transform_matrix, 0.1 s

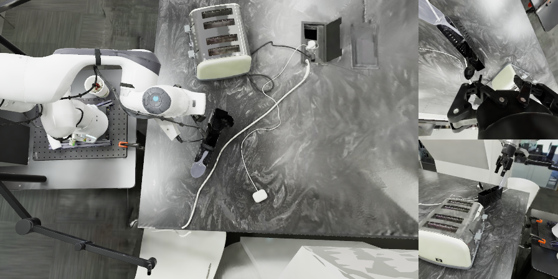R 500 -18 271, 23 26 -94, -59 80 7, 88. Camera 540 -327 1255, 1 17 -99, 100 -4 0
matrix: -0.770 -0.593 0.234 0.500 -0.540 0.802 0.255 -0.018 -0.339 0.071 -0.938 0.271; gripper: 0.088

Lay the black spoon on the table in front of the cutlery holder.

matrix: -0.712 -0.658 0.245 0.545 -0.587 0.750 0.305 -0.051 -0.384 0.073 -0.920 0.262
